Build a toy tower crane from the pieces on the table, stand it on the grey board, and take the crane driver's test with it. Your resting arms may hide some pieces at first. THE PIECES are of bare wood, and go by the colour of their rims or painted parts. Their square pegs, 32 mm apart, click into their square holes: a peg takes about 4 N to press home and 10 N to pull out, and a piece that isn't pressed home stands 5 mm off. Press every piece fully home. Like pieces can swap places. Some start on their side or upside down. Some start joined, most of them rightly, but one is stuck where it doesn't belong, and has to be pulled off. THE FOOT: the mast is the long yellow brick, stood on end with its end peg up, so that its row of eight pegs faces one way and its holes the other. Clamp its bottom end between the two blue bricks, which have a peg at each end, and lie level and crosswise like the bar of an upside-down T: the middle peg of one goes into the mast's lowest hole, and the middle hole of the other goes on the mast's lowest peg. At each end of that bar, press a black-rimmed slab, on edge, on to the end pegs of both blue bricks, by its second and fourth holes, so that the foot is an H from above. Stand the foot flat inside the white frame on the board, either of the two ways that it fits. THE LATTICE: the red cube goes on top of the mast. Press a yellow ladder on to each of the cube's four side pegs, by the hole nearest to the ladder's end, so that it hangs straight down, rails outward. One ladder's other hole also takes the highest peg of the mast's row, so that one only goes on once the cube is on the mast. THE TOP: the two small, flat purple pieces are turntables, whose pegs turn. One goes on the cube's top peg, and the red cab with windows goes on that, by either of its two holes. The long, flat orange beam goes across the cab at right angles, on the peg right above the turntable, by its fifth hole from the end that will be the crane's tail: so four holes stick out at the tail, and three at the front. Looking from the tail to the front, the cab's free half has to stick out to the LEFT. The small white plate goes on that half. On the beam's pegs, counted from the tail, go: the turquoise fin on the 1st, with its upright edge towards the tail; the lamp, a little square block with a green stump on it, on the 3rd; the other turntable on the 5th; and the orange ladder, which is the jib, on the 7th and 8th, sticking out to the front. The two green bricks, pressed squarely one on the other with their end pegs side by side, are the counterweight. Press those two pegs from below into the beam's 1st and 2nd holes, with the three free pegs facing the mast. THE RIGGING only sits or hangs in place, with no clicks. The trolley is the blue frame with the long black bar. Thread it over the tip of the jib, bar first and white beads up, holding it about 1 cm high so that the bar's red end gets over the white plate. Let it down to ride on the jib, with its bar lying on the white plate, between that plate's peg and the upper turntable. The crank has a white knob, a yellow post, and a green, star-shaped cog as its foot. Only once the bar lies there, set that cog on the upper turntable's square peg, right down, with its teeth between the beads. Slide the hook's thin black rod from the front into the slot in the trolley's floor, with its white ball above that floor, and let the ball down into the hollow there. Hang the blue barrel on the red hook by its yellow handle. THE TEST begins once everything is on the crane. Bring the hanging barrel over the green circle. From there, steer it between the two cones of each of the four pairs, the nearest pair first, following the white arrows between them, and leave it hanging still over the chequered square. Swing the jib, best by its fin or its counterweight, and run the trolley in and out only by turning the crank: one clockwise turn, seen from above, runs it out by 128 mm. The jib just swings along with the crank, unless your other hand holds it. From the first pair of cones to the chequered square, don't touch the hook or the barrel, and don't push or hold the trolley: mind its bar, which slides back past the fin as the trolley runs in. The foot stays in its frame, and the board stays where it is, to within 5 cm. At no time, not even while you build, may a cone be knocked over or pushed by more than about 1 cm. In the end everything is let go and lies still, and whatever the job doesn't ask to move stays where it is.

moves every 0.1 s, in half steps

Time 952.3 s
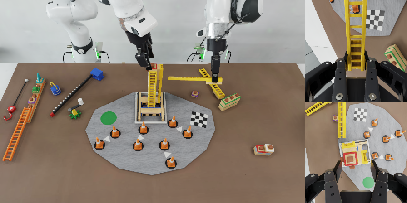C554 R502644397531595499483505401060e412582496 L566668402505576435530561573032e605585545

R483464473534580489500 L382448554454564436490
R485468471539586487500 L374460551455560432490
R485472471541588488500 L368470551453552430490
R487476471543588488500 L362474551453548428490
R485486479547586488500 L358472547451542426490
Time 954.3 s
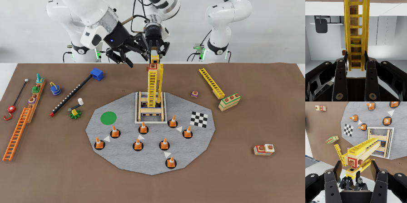C554 R493638391552585505415552499060e409582497 L506656413505515401600500505032e569603561

L482498495
L484500495
L490502496
L494502496
hold
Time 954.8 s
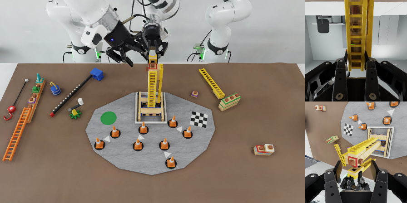C554 R493638392552585505415552500060e409581498 L504656413503514401600500503032e568603561

hold
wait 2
R504502498498498504500
R508502498498498510500
R520506499497500528500
R530510497494500546500
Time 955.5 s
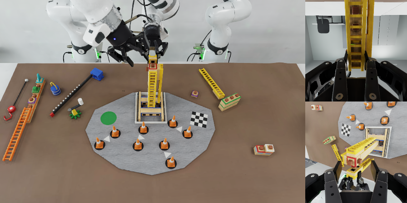C554 R493639393545589504411546499060e410582497 L504656412503515401600500503032e568603561

R550514496494500562500
R564518494495500570500
R565530486498500562511
R559542474500500552511
R537554467503500534511
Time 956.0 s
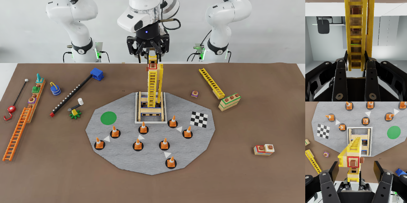C554 R502643396508600498400507498071e416585487 L504656412503515401600500503032e568602560

R521558465503500520500
R509552468504500512500
R501542476502500508500
R501532482498500506500
R503530484498500506500
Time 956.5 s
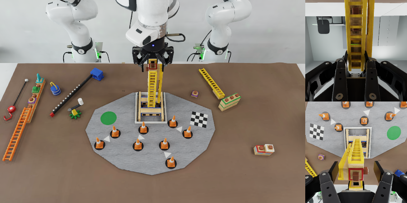C554 R504651394503600501400503498071e418588479 L504656412503515401600500503032e568602560

R501534486496500506500
R501538486496500506500
R501538484496500504500
R499538486498500506500
R496532488498500506500
